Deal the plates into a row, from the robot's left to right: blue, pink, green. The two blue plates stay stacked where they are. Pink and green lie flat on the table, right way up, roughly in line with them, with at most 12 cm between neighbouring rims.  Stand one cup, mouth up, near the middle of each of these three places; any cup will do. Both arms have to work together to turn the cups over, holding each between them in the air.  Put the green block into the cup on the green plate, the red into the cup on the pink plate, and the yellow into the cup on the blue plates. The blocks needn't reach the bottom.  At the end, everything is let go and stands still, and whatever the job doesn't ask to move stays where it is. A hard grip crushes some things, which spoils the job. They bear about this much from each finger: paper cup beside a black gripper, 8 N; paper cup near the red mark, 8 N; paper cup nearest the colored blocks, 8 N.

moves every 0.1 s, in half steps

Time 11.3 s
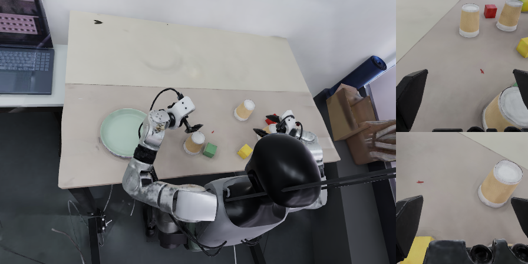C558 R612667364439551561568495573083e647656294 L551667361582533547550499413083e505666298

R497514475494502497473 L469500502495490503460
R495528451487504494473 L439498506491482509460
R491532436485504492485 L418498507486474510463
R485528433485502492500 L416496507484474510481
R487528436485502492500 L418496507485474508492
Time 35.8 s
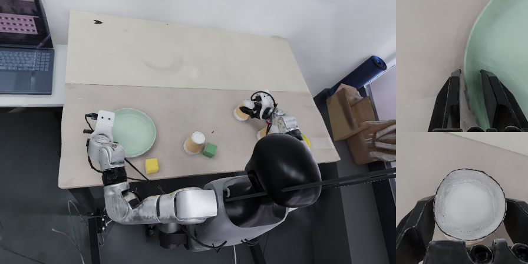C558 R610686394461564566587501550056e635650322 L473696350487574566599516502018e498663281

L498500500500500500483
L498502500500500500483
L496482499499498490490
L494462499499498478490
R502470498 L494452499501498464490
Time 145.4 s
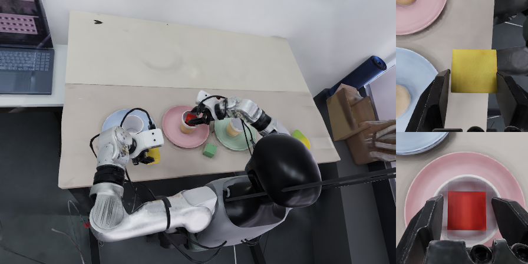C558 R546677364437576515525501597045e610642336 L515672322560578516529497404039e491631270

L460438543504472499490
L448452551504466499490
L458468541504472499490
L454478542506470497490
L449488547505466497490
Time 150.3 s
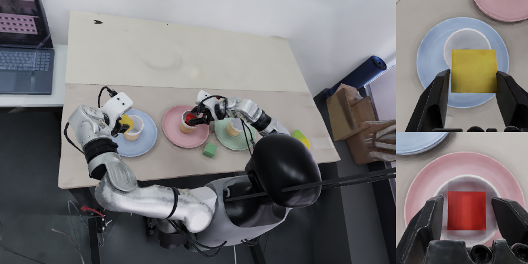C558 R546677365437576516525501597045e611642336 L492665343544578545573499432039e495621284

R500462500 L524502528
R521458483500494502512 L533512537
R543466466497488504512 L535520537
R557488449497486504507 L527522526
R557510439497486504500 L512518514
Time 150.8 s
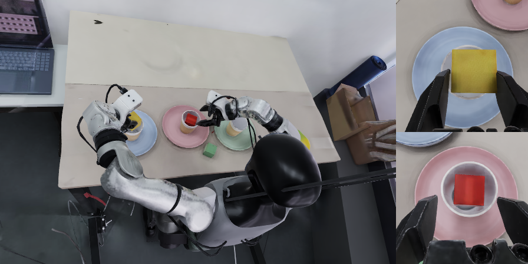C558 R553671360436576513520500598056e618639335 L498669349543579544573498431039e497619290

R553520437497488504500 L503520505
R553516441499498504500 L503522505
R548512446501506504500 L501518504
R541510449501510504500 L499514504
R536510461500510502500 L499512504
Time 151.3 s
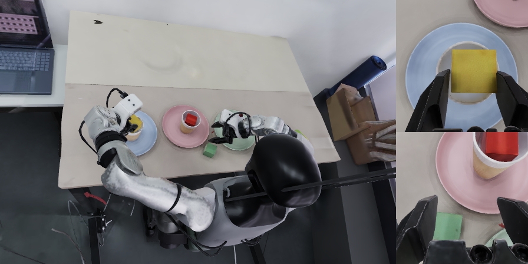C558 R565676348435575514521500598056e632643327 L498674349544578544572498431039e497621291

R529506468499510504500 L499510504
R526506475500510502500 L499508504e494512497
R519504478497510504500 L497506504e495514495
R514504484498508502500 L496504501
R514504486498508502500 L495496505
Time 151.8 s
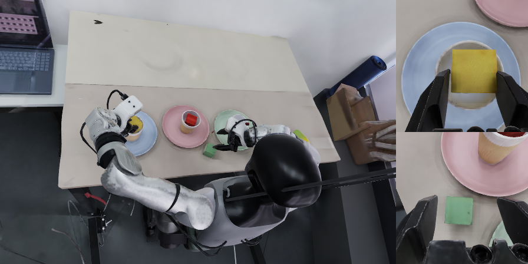C558 R570677344436574519527500596056e637645322 L499676349545578544572498431039e496623291

R514504488498506502500 L496500501
R514506488498508502500 L494504499
R514506488498508502500e513510482 L496504499
R512506489498506502500 L496504499
R509504495 L496502499
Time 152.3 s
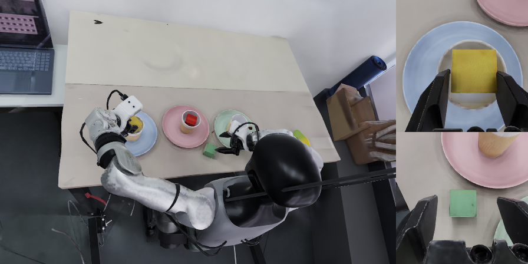C558 R572677342435573522531499595056e640646319 L498677349544578545572498431039e496623291

R505504497
R506506497 L498500500500498500514
R506506497 L498500500500498500506
R506506497
R506506497
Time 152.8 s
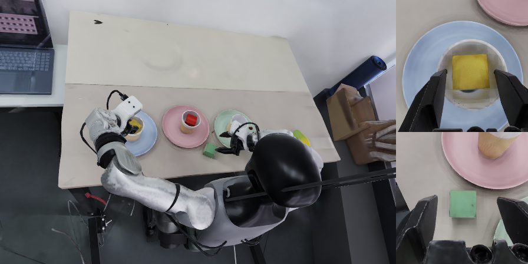C558 R572677342435573522531499595056e640646319 L498677349544578545573498431045e496623291

R506506497
R506508497
R505508497
R506508497
R505508497
R505508497
R505508497
R505508497
R505508497
R505508497
R505508497
R505506497
R505506497
R505506497
R505506497
R505506497
R504504499
R504504501
R504504501
R504504501
R504504501
R504502501
R504502501
R504502501
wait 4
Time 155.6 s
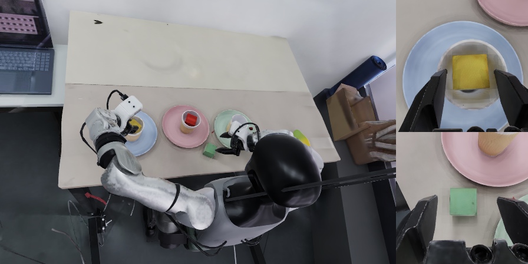C558 R572678341436574522532500595056e640646318 L498677349544578545573499431045e496623291

hold
hold
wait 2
R494518499 L500482500
R490536501 L500464500
R486552502 L482450498500496498538
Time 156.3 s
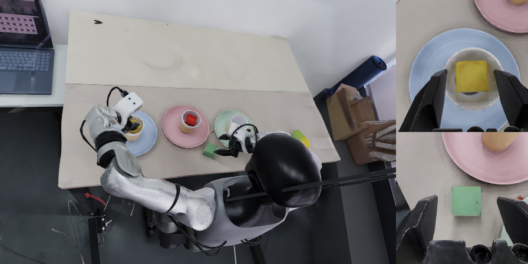C558 R572681341436574521532502595056e639648318 L498672350544577546573499432051e496622290

R487558506 L465446493500490498538
R489548507 L440450496505482497526
R493538505 L428458494506478497507
R495528503 L430470496506478497500
R494526501 L430466498509478495500
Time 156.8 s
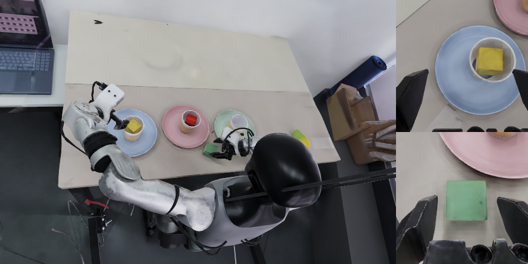C558 R571691342436574521533501594056e638653316 L485663349539574555582498443082e496622289

R492526499 L425466500511478493500
R492518499 L445474501509484495500
R494508499 L469476504510490499500
R494500497 L494484503506498501500
R494498497502500500464 L498498500
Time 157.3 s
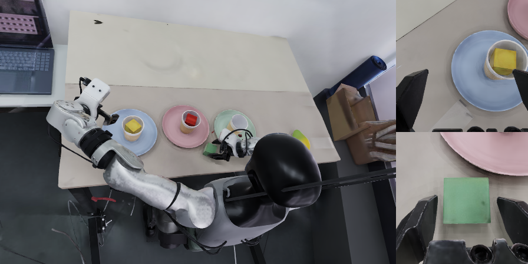C558 R570693342436574522533501594049e638655316 L479659350537570561586499449082e497624294

R494500497502500500464 L497502495
R495500495500498500478 L495504495
R495498495500498500483 L495504495
R495498495500498500483 L495504495
R495498495500498502483 L495504495
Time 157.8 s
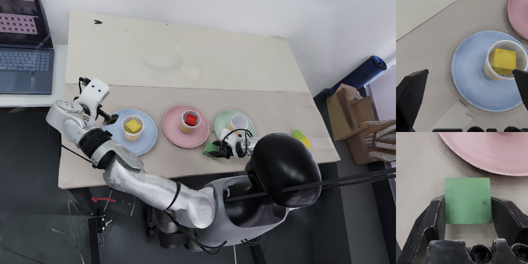C558 R570694342437574522534501594039e638654316 L478659350537570561586499449082e497624294

R495470495 L497504495
R495440495 L497506495
R502418498502500500490 L495506495
R508414499500502500490 L495506495
R514426500 L493504495
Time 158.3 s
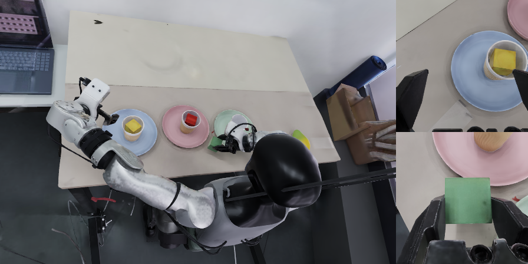C558 R572680343437574524535500594039e639649318 L479659350537570561586498449082e497624294

R529440512498510502490 L497504495
R545450524500518502490 L495504495
R548456531500520502490 L497504495
R554464534502522502490 L495506495
R559470538500524502490 L495506495
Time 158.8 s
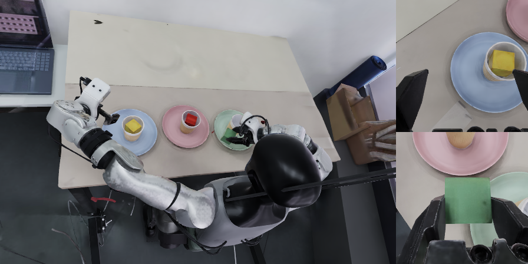C558 R583672349442575531548500588039e643640315 L479659350538570561586498449082e497624294

R559474540501524504490 L495506495
R556472544503524505490 L493506495
R554476544506522503490 L495506495
R553476544506522501490 L495506495
R543480536506518501490e506496489 L497504495
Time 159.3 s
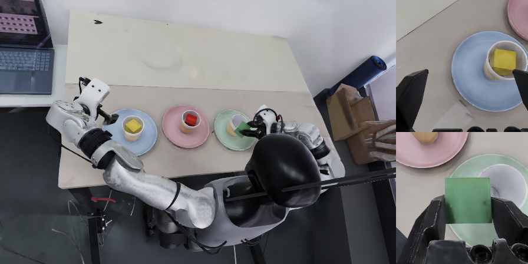C558 R595668356447575540562502579039e647635309 L479659350537570561586498449082e497624294

R536484529504514501490e503500492 L497506495
R531486524504512501490 L495506495
R527490522504510499490 L495506495
R524492517504510499490 L495504495
R520492517504508499490 L495506495
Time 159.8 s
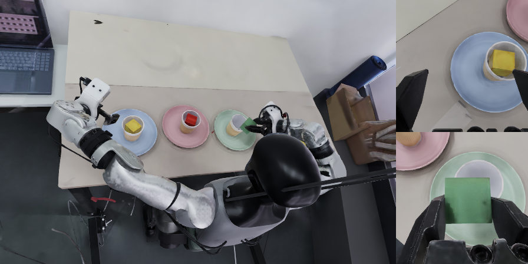C558 R600667359449574544567502574039e648635308 L479659350538570561586498449082e497624294

R520490517504508499490 L495506495
R520490517504508499490 L493506495
R520490517504508499490 L495504495
R512492512 L495504495
R509494509 L497506495
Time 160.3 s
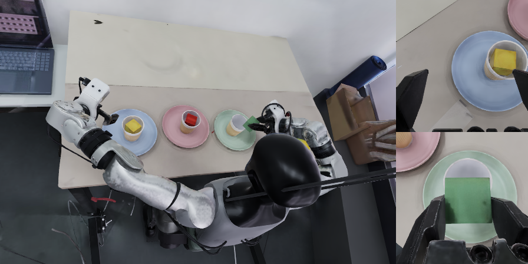C558 R602666361451574546570502571039e648634307 L478659350537570561586498449082e497624294

R505494507 L496506497
R505496507 L497504495
R505494507 L495504495
R505494507 L498504498
R505494507 L495506495
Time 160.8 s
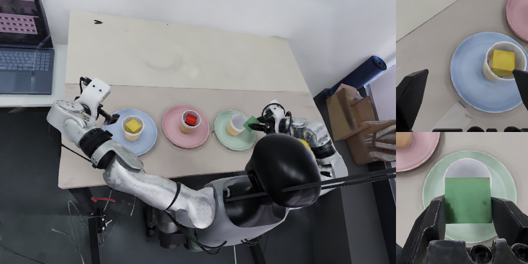C558 R603666361451574546570502571039e648634307 L479659350538570561586498449082e497624294

R505496507 L493506495
R505496507 L493506495
R503496506 L495504495
R501496504 L496502497
R501496504 L498504498
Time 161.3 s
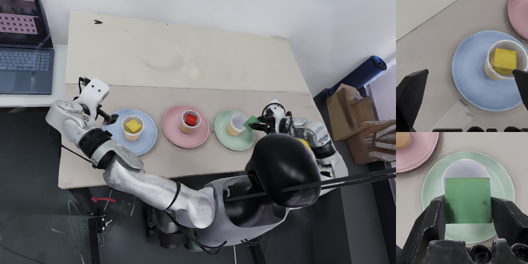C558 R603666361452574546570502571039e648634307 L478659350537570561586499449082e497624294

R501498504 L497504495e497508494
R501498504 L499504496
R501498504 L498504498
R501498504 L496502497
R501498504 L495506495
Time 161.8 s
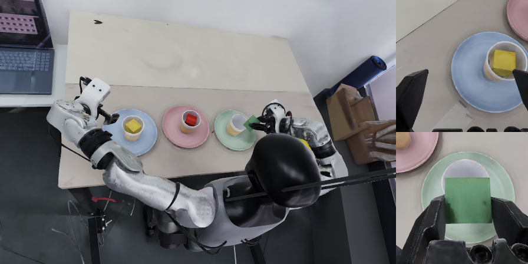C558 R603665362452574547570501571039e648634307 L479659350537570561586499449082e497625293

R501498504 L495506495
L495506495
L495504495
L495504495
L495504495
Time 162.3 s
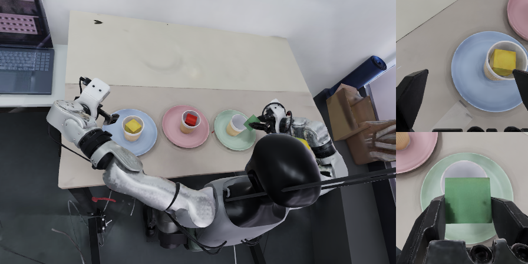C558 R603665362452574547571501571039e648634307 L479659350537570561586499449082e496625293

L495504495
L495504495
L497506495
L497506495
L495506495
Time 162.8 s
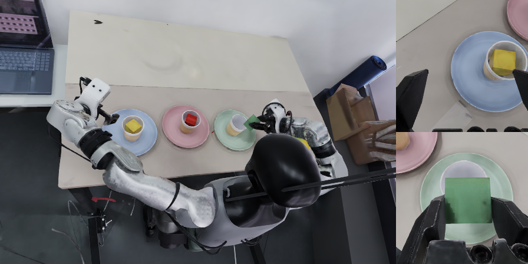C558 R603665362452574547571501571039e648634307 L479659350537570561586498449082e497625293

L495504495
L495504495
L497504495
L497504495
R488502512 L495504495
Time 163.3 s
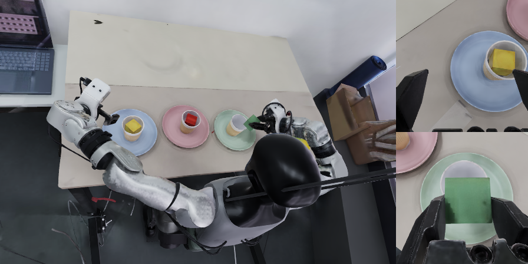C558 R603665362452574547570501571039e647635308 L479659350538570560586498449082e496625293

R476502525 L495504495
R469514532 L495504495
R476528531 L497504495
R487528518 L497504495
R499528510 L495504495
